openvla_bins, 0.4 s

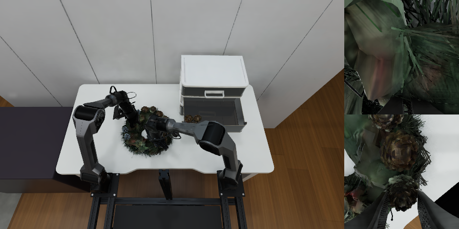R -81 143 982, -3 49 87, 68 65 -34, 31. L -197 53 1105, 33 64 69, -12 -70 70, 1. Camera 1040, 1 -49 -87

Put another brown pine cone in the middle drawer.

128 128 128 128 128 128 0 128 128 128 128 128 128 8
